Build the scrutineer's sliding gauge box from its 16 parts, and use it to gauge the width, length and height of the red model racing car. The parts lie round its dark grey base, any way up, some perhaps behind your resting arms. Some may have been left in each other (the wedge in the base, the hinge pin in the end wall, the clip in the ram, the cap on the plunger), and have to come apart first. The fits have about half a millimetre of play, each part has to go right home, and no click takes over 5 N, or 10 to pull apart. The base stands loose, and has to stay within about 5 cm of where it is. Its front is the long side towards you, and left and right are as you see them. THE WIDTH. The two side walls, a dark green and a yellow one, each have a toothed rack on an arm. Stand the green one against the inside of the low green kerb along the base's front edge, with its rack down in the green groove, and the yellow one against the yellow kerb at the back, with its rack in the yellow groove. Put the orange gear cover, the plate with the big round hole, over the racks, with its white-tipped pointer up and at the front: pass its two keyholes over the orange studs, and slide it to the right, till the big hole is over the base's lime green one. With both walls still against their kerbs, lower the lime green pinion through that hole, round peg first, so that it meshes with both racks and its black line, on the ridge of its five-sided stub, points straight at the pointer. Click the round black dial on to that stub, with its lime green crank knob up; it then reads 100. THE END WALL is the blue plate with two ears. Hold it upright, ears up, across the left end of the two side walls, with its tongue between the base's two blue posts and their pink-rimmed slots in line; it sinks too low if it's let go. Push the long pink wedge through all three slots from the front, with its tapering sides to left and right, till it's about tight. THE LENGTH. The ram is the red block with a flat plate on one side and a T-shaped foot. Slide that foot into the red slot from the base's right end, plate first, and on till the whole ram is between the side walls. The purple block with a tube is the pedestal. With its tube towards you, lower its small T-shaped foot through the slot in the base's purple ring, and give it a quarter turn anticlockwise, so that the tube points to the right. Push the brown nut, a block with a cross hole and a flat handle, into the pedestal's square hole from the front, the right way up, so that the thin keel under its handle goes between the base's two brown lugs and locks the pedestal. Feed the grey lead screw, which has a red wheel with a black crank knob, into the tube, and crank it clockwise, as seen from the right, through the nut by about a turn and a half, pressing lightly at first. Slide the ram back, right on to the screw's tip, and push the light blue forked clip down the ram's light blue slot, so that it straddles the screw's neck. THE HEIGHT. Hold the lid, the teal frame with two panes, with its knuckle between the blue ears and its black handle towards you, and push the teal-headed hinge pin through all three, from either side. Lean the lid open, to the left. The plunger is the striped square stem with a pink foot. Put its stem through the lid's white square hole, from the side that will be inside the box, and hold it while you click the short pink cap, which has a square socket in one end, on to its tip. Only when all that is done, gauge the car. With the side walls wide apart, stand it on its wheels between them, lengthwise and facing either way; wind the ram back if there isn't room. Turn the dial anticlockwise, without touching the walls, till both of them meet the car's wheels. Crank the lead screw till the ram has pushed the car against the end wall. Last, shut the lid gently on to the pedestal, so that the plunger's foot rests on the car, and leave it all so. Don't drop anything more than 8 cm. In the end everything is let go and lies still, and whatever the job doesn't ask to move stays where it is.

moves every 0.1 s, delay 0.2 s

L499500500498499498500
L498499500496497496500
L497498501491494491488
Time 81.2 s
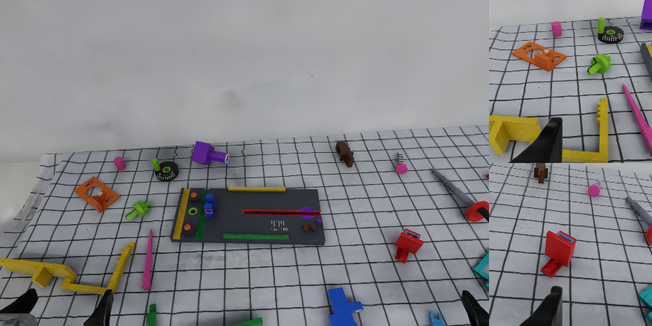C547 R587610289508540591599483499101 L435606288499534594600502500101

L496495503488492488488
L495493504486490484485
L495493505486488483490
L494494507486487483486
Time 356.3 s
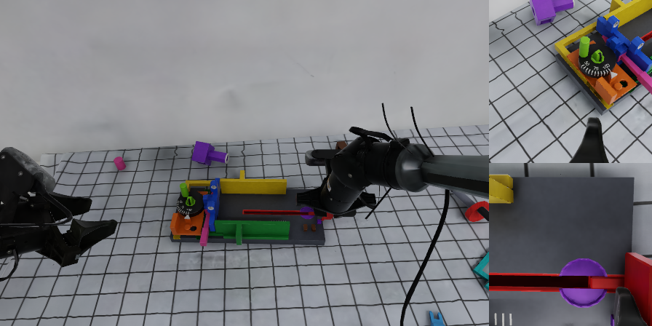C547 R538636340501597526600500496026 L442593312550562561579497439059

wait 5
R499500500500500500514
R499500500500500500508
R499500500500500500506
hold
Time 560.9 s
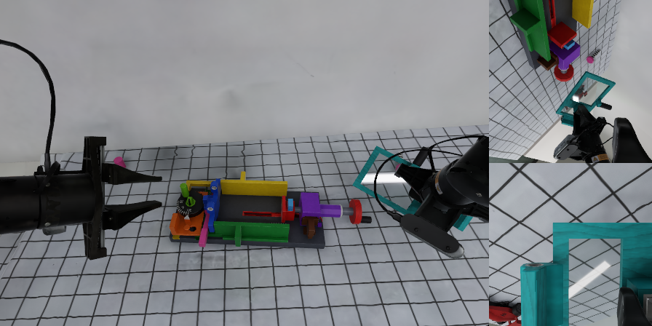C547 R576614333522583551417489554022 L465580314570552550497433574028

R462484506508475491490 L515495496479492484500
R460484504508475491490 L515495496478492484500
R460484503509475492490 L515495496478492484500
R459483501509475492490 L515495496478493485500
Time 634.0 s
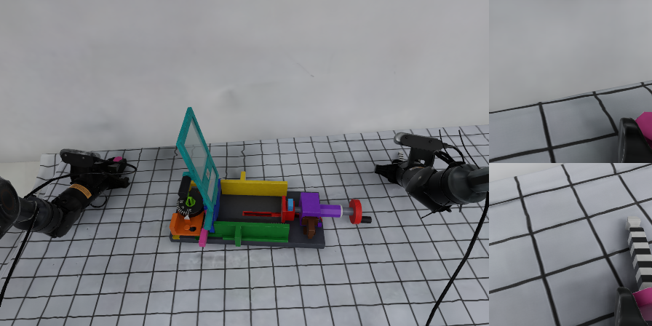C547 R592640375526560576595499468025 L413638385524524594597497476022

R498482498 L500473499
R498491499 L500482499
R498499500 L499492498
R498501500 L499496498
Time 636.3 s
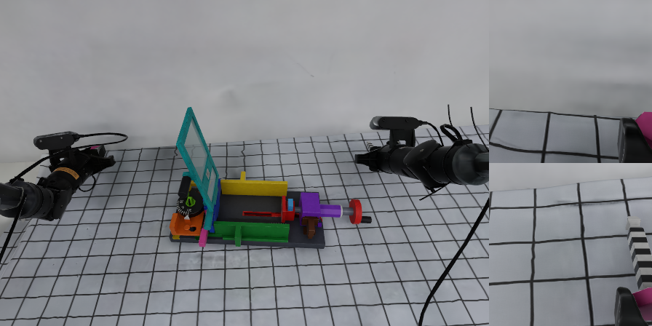C547 R570632378498569572600502501025 L402626383494533594598485512022

R461494495497482500490 L491498490495487491490
R458493494497480500490 L492499488494486490490
R464493494498483500490 L495500489495488491490
R461492492498482501490 L497501487495488489490
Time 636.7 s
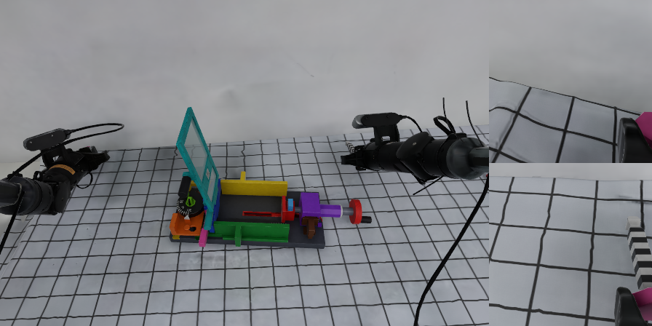C547 R560631377486571569598502519025 L398625380484539591594478526022

R459491490498481501490 L499502485494487488490
R465492491499484501490 L500502487495489490490
R462490489499483501490 L503502486494489488490
R460489487499481502490 L506503483494489486490
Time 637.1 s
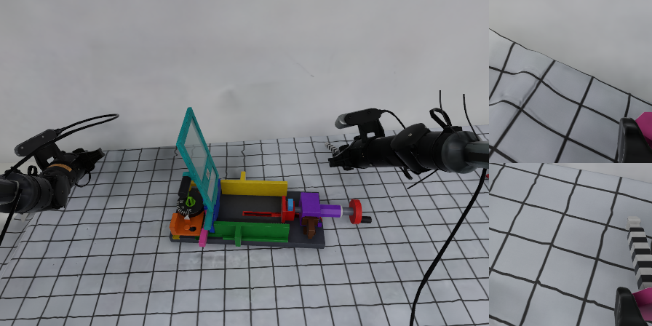C547 R548628375471572563592503539025 L397625375476548584585469542022

R466490489499484502490 L507503486495492489490
R464488486500482501490 L510504485495492487490
R461487483500480502490 L513505482494491485490
R467489486500483501490 L512504485495493487490
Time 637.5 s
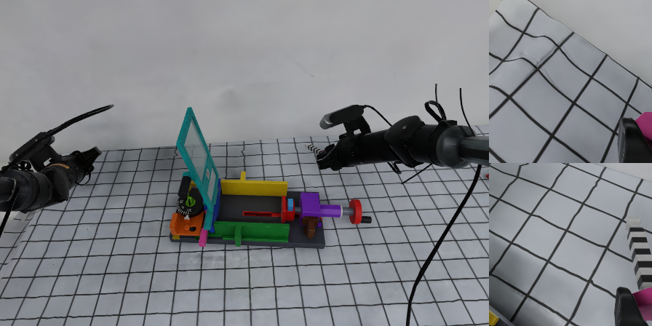C547 R538625372460572556583504555025 L399625370474557578575460553022

R465487483500482502490 L516504485495493485490
R463485480500481502490 L520504483495492483490
R470488483501483501490 L518503486496494486490
R468486480501482502490 L522503485496494484490
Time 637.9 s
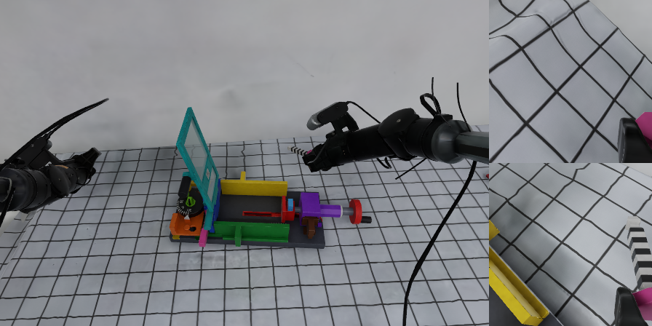C547 R529621368450572549573505568025 L402625365477564573564453561022

R467485477502480502490 L526502484495494483490
R472487480501483502490 L523502487496495485490
R470485477501482503490 L527501487496495483490
R468483475502480503490 L531500485496496481490
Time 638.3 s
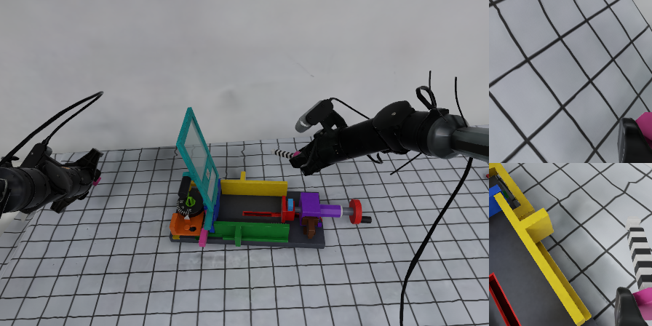C547 R521617363441570539559504581025 L409625360483571569550446568022

R473486479501484503490 L526500488497497485490
R472483476502482503490 L531498488497498483490
R471481472502480504490 L536496487497498481490
R477485477502484503490 L529497490498499485490
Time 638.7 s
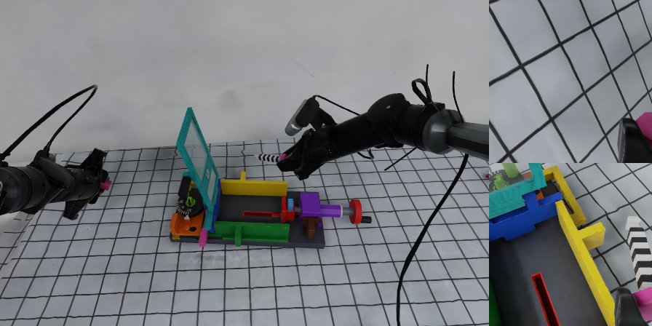C547 R514613357434569529544504590025 L416625356492575565536441572022

R476483474502482504490 L533494490498499483490
R475482472502481504490 L536492489498499481490
R479484476502484504490 L531493491499500484490
R478487477502485503490 L534491491499500483490
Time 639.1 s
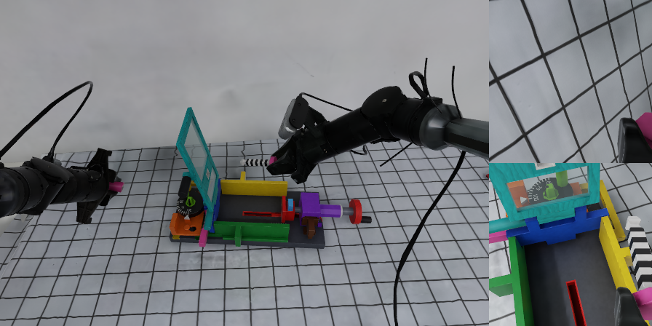C547 R506607349427566516523501597025 L427622352506577564520436575022

R477488479501487503490 L537488490499501481490
R479490482501489503490 L533489492500501484490
R481496487500493503490 L535486491500502483490
R484501493499496502490 L536484491501502483490
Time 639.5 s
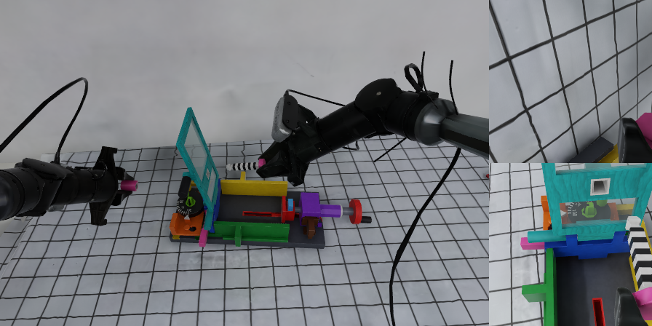C547 R501603345424564510512499599025 L435618350518575564508434575022

R485503496 L533484492501502484490
R489503497 L530486494501502486490
R492503497 L526488495501502489490
R494503497 L523490496501502491490
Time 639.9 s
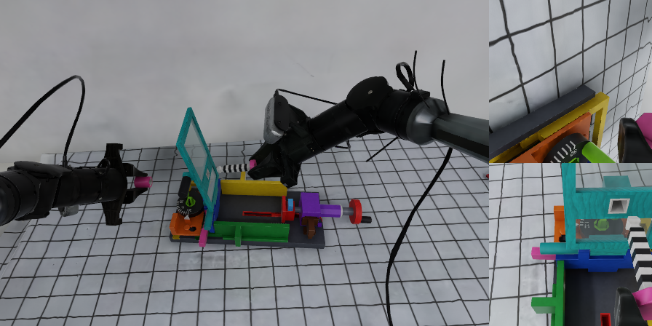C547 R498603344423564508508498600025 L444613347530570565496433574022

R494502497 L520491497500502492490
R495503497 L517493497500502494490
R495503497 L514494497500502495490
R495502497 L513496498500502496490
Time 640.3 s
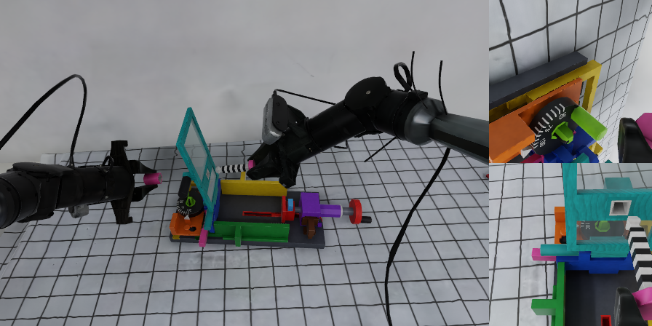C547 R498603344423564508508498600025 L448610346535567565492433574022

R497501498 L513497499500502497490
R498501499 L514498499
L513498499
L509499500
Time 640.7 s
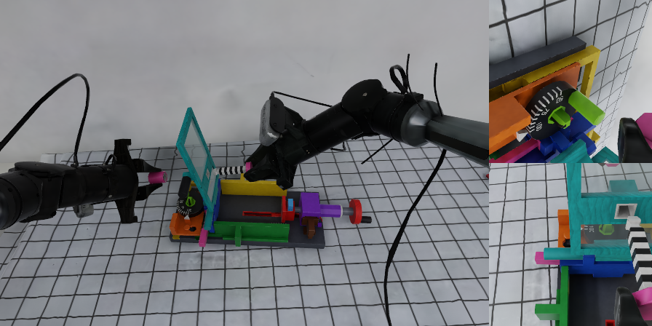C547 R497604343423563507508500600025 L451609346538566565491433574022

L505500500
L503500501
L502500501
L502500501
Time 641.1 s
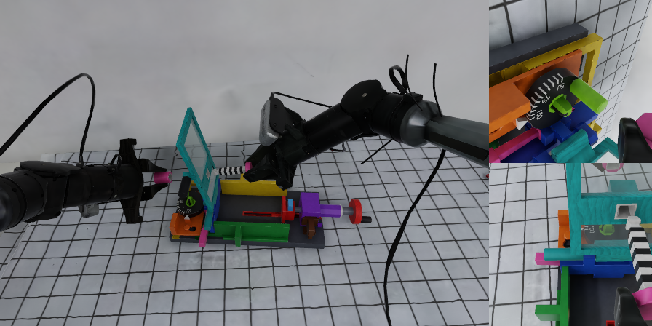C547 R497604343423563506508500600025 L453609346539566564490433574022

L502500501
L502500501
hold
hold
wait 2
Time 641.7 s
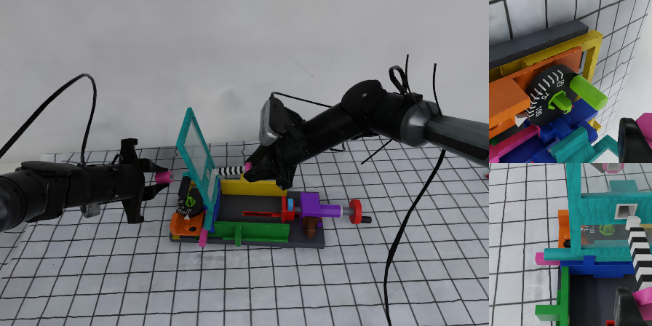C547 R497604343423563506508500600025 L454609346539566564490433574022

R500499499500500499490
R499499499
R497498498501499496490
R496497499502498495490
R496498499502498494490
R498500499501499495490
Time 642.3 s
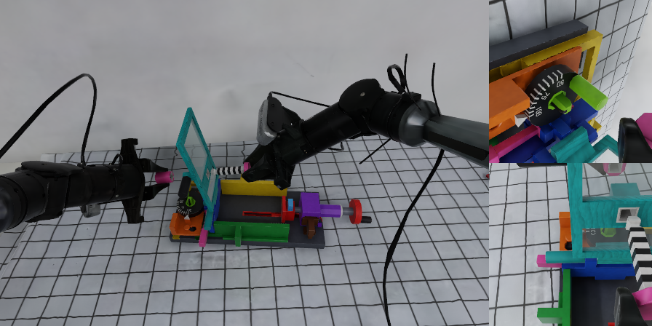C547 R495603343424564506508500600025 L454609346539566564491433574022

R500502499501499497490
R501502500
hold
hold
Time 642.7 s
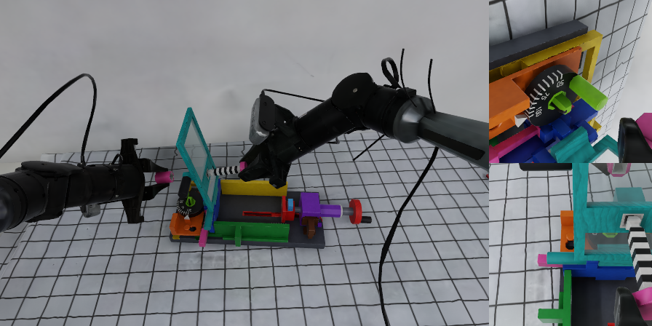C547 R494603342426567506507499600025 L454609346539566564491433574022

hold
hold
hold
hold
hold
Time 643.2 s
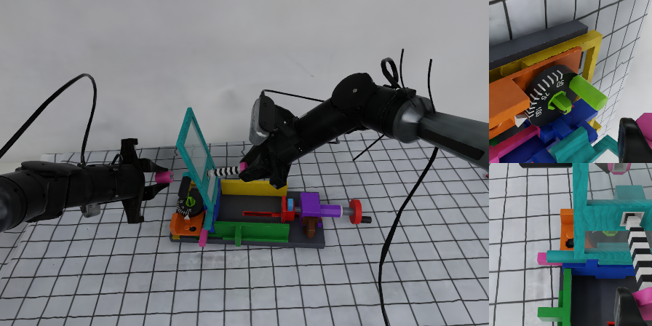C547 R495603342426567506507499600025 L454609346539566564491433574022

hold
R500500500
R499501501
R497502501
R495502501501501499490
R493501501
R492501501
